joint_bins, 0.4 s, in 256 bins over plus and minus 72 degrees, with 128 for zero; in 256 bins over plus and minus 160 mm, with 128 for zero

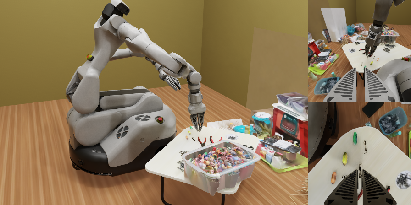R joints -21 -78 -62 -132 2 -63 47, 370 -320 48, 14 -3 -99, 97 -21 14, 10. L joints 51 52 20 -131 -27 37 -43, 380 -36 223, 18 -83 -53, -98 -21 0, 21. Base. Head -54 47. Camera -668 -1881 895, 40 85 -34, 90 -43 0

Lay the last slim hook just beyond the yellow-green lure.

123 134 126 132 125 128 124 0 128 128 128 128 128 128 128 47 128 128 128 128 128
